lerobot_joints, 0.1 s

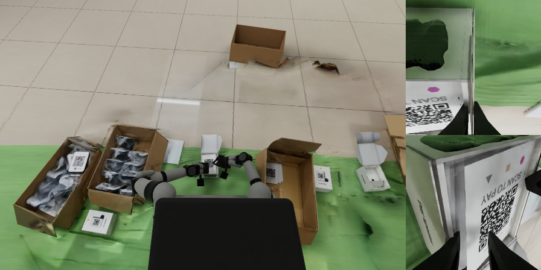R joints -3 20 -16 -87 -112 -64 -8, 423 -36 87, 15 64 -75, -1 76 65, 25. L joints -33 35 -76 -95 -91 -9 -52, 397 59 82, 43 -1 -90, -1 100 -1, 4. Camera -112 16 1408, 49 2 -87, 2 -100 -1
{"right_j1.pos": -3.5, "right_j2.pos": 19.7, "right_j3.pos": -16.2, "right_j4.pos": -87.1, "right_j5.pos": -112.2, "right_j6.pos": -63.5, "right_j7.pos": -8.1, "right_grip.pos": 27, "left_j1.pos": -32.8, "left_j2.pos": 35.0, "left_j3.pos": -76.4, "left_j4.pos": -94.9, "left_j5.pos": -90.7, "left_j6.pos": -8.6, "left_j7.pos": -52.0, "left_grip.pos": 5}

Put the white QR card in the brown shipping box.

{"right_j1.pos": -3.0, "right_j2.pos": 18.7, "right_j3.pos": -16.4, "right_j4.pos": -87.7, "right_j5.pos": -111.5, "right_j6.pos": -63.5, "right_j7.pos": -10.0, "right_grip.pos": 28, "left_j1.pos": -32.8, "left_j2.pos": 35.0, "left_j3.pos": -76.4, "left_j4.pos": -94.9, "left_j5.pos": -90.7, "left_j6.pos": -8.6, "left_j7.pos": -52.0, "left_grip.pos": 0}
